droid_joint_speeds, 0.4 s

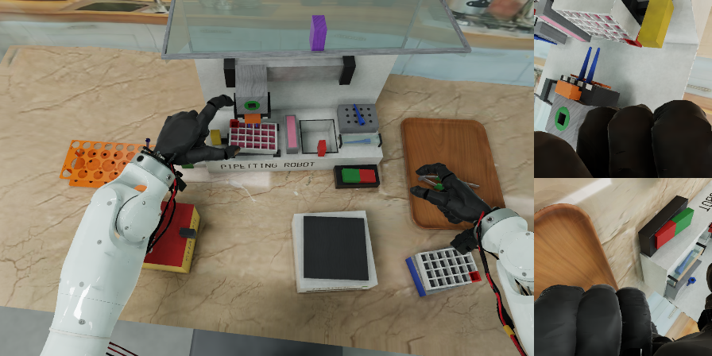R joints -92 -49 82 -81 -4 -2 23, 476 -291 74, 20 90 -38, -80 37 47, 69, tips -53 -97 187, -34 -191 208, -24 -119 108, -11 -113 98, 0 -120 88. L joints 88 -76 -85 -89 58 -19 -2, 530 120 169, 29 -78 -55, 95 19 24, 75, tips -75 107 199, -61 196 196, -32 128 106, -16 126 95, -5 130 83. Camera 164 13 777, 41 3 -91, 9 -100 1

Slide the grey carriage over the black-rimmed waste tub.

[0.00, 0.00, 0.00, 0.00, 0.00, 0.00, 0.00, 0.27, 0.000, 0.000, 0.000, 0.000, 0.000, 0.000, 0.000, 0.000, 0.000, 0.000, 0.000, 0.000, 0.000, 0.000, 0.000, -0.03, -0.15, 0.12, 0.03, 0.12, 0.11, 0.10, 0.15, 0.000, 0.000, 0.000, 0.000, 0.000, 0.000, 0.000, 0.000, 0.000, 0.000, 0.000, 0.000, 0.000, 0.000, 0.000]
